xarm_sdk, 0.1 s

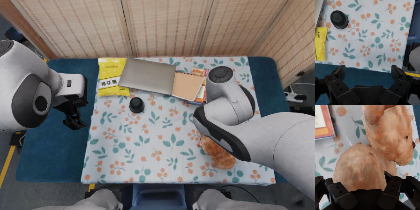R 391 -279 142, -7 -27 -96, -38 -89 27, 40. L 342 259 311, -6 -12 -99, -99 -14 7, 85. Camera 144 -13 896, 36 1 -93, 0 -100 -2
right.set_servo_cartesian([391.2, -278.7, 142.1, 164.1, -2.5, -22.3])
right.set_gripper_position(401)
left.set_servo_cartesian([341.5, 259.0, 311.1, 175.7, -6.4, -81.6])
left.set_gripper_position(850)

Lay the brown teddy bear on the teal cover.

right.set_servo_cartesian([392.3, -274.8, 177.1, 163.9, -1.9, -22.3])
right.set_gripper_position(1)
left.set_servo_cartesian([348.6, 253.0, 315.7, 171.1, -11.9, -74.3])
